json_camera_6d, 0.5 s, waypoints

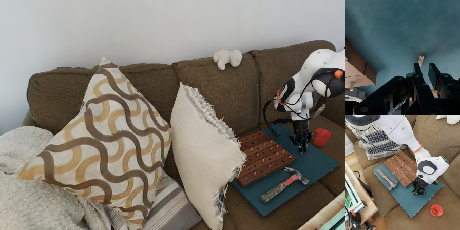R 696 185 1153, 13 99 5, 97 -14 22, 18. Camera 880, 5 -80 -60
{"arm": {"position": [0.696, 0.185, 1.153], "rotation": [-0.224, -0.019, 0.974, 0.966, -0.135, 0.220], "gripper": 0.018}}

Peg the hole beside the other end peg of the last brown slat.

{"arm": {"position": [0.692, 0.192, 1.163], "rotation": [-0.238, -0.031, 0.971, 0.967, -0.107, 0.233], "gripper": 0.018}}
